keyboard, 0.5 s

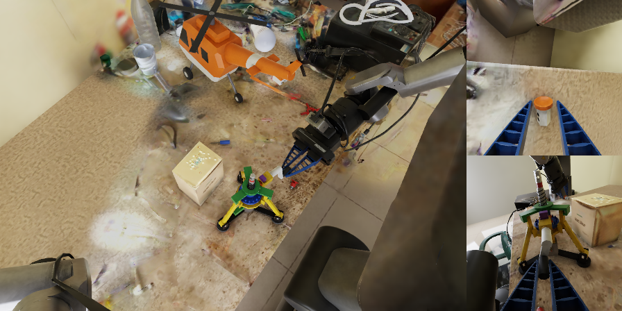R 133 643 309, -73 26 -63, -61 16 78, 14. L -418 706 54, -50 87 3, -80 -47 37, 34. Camera 733, 0 88 48, 100 0 0

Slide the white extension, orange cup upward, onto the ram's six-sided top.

R> x14 L> a1 f3 w1
